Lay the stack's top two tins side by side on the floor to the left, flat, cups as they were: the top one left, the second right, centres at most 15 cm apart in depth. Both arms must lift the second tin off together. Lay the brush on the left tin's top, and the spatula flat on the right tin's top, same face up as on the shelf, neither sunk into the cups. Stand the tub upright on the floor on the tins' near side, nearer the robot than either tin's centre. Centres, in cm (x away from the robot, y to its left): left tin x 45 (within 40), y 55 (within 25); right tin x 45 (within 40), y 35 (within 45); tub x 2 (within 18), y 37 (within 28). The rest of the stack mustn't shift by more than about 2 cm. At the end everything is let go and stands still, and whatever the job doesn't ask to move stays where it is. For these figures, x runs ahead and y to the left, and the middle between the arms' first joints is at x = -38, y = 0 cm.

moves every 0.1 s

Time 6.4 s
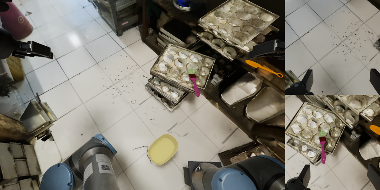C563 R595582323500586551600502496087 L416584327500587549600502497087

R497508506
R490530521497499500500
R481562540493498499500
R474593551489497499500
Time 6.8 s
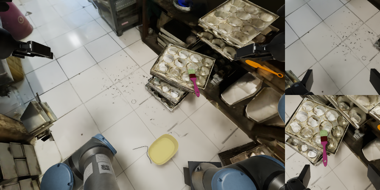C563 R592591329500588548600502497087 L416584327500587549600502497087

R472616548488497499500
R474628536487497499500
R478629520487497499500
R483617506488497499500
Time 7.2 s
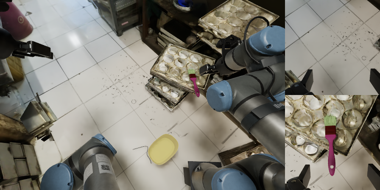C563 R582641344499595532600500501087 L416584327500587549600502497087

R489593496491498500500
R494559493494499500500
R498526495
R499507499
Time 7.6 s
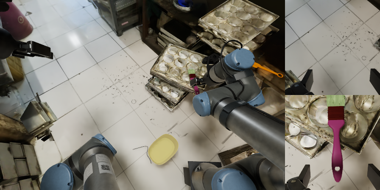C563 R579661342499597525600500502087 L416584327500587549600502497087

hold
hold
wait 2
R500505501500500500460
R500509503500500500460
